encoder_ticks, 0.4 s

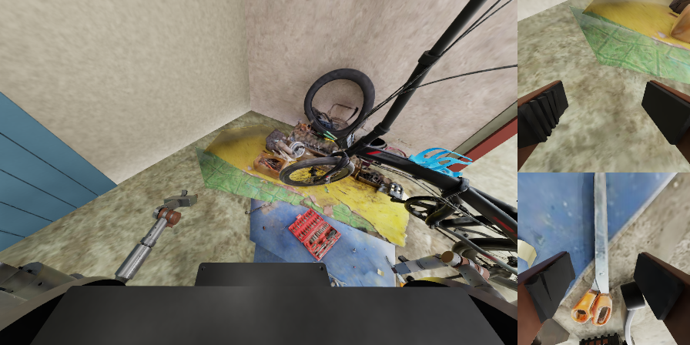R joints -126 56 124 -65 56 61 -47, 286 -761 39, 0 0 -100, 15 -99 0, 56. L joints -80 -91 92 -99 14 44 -21, 651 455 220, 73 0 -68, 1 -100 1, 72. Torso joints 64. Base. Camera 154 0 1004, 66 2 -75, 0 -100 -2
610,2682,3464,1311,2687,2744,1514,56,1141,1013,3090,918,2204,2544,1812,72,64,0,0,2048

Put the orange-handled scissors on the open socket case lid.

645,2692,3445,1371,2679,2712,1488,37,1141,1013,3090,918,2204,2544,1812,72,64,0,0,2048
